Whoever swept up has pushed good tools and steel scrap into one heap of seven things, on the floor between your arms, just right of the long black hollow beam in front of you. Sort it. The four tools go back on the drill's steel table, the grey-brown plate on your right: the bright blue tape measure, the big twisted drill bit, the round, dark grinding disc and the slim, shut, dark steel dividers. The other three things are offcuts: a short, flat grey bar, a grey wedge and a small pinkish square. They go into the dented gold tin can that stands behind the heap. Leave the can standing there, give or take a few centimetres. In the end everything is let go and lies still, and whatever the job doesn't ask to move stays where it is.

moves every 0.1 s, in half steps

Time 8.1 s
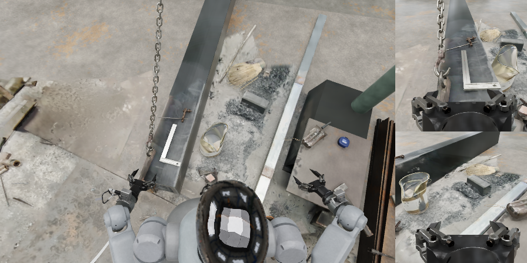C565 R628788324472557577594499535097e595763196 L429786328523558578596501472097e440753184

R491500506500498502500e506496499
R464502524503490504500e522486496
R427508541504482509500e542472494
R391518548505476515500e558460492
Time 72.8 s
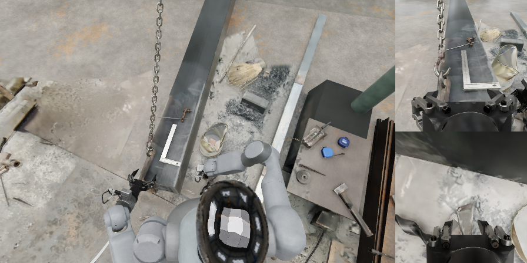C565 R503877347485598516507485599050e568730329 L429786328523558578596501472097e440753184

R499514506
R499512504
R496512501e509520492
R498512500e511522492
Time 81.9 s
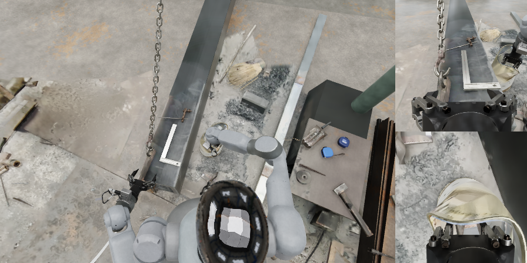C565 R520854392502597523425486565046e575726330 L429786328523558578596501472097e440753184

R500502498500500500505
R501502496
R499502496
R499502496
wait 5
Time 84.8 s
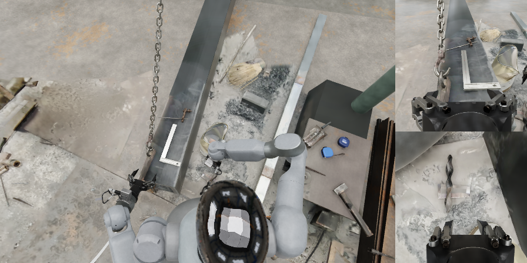C565 R516842349495600503420494560048e593715328 L429786328523558578596501472097e440753184

R494548448492506502500
R492550453492506500500
R496530470
R496526478498502500500
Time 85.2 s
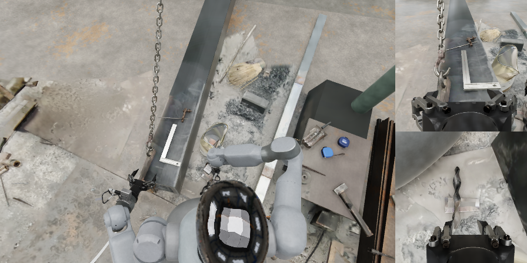C565 R515850340495600499421497562048e591722327 L429786328523558578596501472097e440753184

R496528478498504500500
R496532470494504501500
R497518486
R498514492
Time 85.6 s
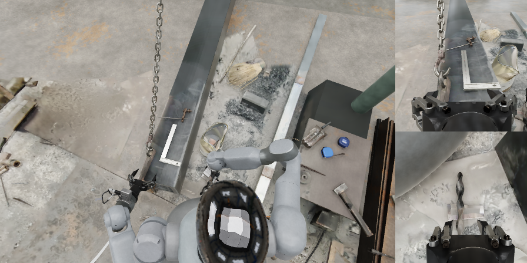C565 R514854335494600496422498563048e591725326 L429786328523558578596501472097e440753184

R498514490498502500500
R500516488
R498514492
R499512494
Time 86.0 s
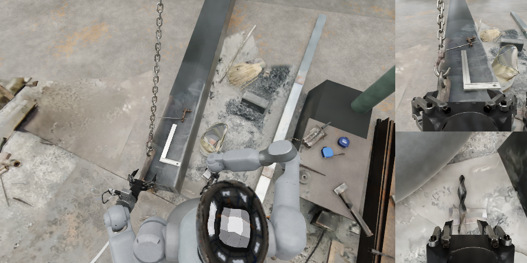C565 R514857332494600495423499564048e590728326 L429786328523558578596501472097e440753184

R499510496500502498500e502518491
R499508496e504518491
R497506496498504502500
R500506500
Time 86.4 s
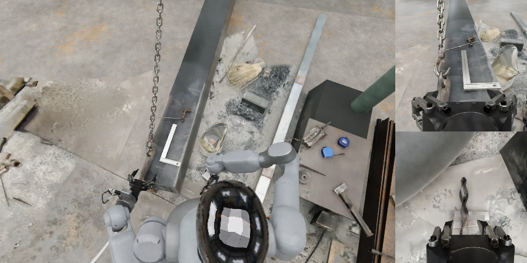C565 R513859330495600494423500564048e590730325 L429786328523558578596501472097e440753184

R500504500
hold
R499500504
R499500504
R499500504
R501500504
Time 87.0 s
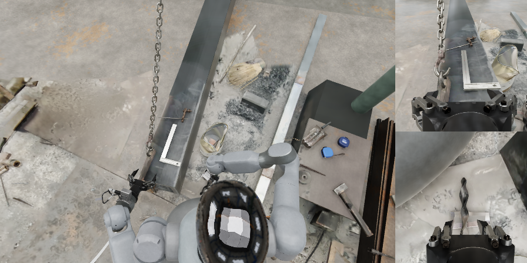C565 R513859330494600494423499564048e590731324 L429786328523558578596501472097e440753184

hold
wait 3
R496528499
R493558497
R494568491
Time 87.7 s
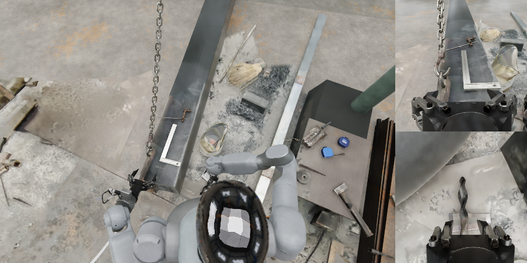C565 R512867330494600494424499565048e588735323 L429786328523558578596501472097e440753184

R497558495
R495544497
R498536498
R498530498
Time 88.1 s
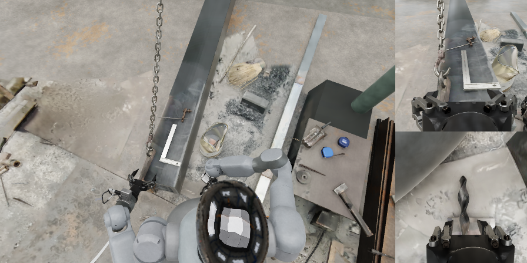C565 R512875330494600494424499565048e585741321 L429786328523558578596501472097e440753184

R500526498
R497520496
R497516496e497522486
R498512498e501522485
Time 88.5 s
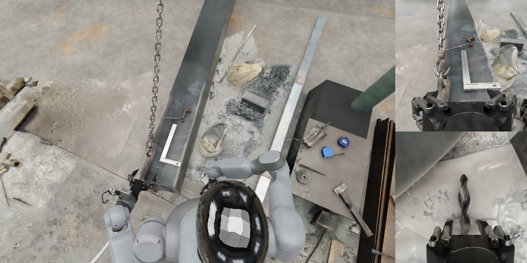C565 R512879329494600494424499565048e583744320 L429786328523558578596501472097e440753184

R497510496
R500510502
R500508498
R496506499
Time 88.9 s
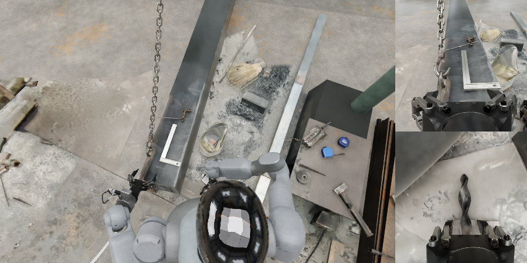C565 R512881329494600494424500565048e583746318 L429786328523558578596501472097e440753184

R496506499
R498504498e500514492
Re502512491
hold
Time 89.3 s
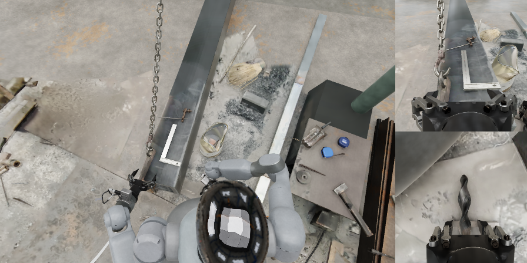C565 R511882329494600494424499565048e583748317 L429786328523558578596501472097e440753184

hold
hold
hold
R500500500500500498460
R500500500500500498460
